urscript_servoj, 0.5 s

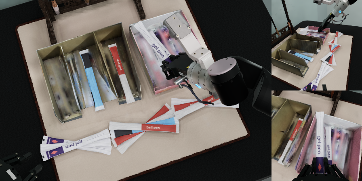R joints 51 46 -66 -99 91 40 -38, 532 -141 89, 59 22 -78, 35 -94 0, 17. L joints -13 88 42 -108 -56 -5 -35, 365 228 147, 40 -79 -47, -89 -46 1, 28. Camera 179 49 1000, 31 -9 -95, -28 -96 0
servoj([0.8912, 0.8089, -1.1517, -1.7240, 1.5838, 0.7037, -0.6641]) # right
rq_move(194) # right
servoj([-0.2184, 1.5305, 0.7392, -1.8858, -0.9787, -0.0904, -0.6165]) # left
rq_move(157) # left

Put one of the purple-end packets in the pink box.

servoj([0.8930, 0.7569, -1.1671, -1.6395, 1.5860, 0.7313, -0.6539]) # right
rq_move(210) # right
